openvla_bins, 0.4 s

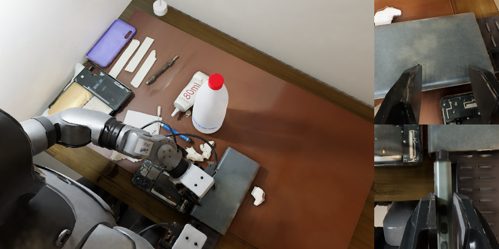R -6 264 653, 21 -17 96, 85 51 -9, 17. L 44 170 692, 58 67 46, -64 73 -25, 46. Camera 755, 1 -32 -95

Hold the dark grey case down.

128 128 128 128 128 129 0 129 132 135 129 128 128 147
